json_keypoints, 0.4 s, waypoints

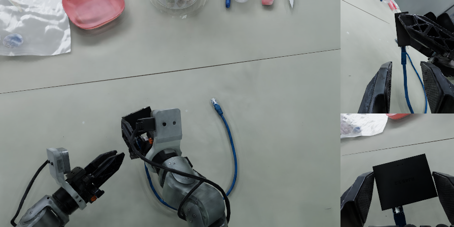R 390 -15 91, 86 36 -36, 22 -91 -36, 64. L 326 37 81, 67 -74 -10, -44 -50 74, 31. Camera 94 -49 746, 42 -3 -91, -8 -100 0
{"right": {"points": [286.6, -57.8, 134.3, 380.4, 23.0, 105.5, 399.2, -52.9, 75.6]}, "left": {"points": [245.6, 125.2, 92.8, 314.5, 23.9, 100.0, 337.0, 49.3, 62.2]}}

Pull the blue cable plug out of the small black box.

{"right": {"points": [279.6, -47.3, 139.1, 380.2, 14.8, 109.0, 389.6, -24.1, 91.9]}, "left": {"points": [248.0, 116.2, 93.8, 317.7, 15.9, 103.3, 339.5, 39.8, 65.5]}}
